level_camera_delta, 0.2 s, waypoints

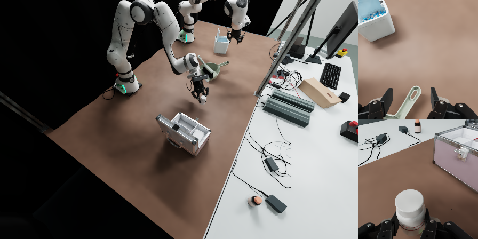R 183 783 747, 25 58 -77, -95 1 -31, 42. L 485 606 1283, 22 90 38, 85 1 -53, 63. Camera 870, 1 81 59, 100 -1 0

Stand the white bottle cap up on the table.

R502495511500500500460 L500500500500500500499
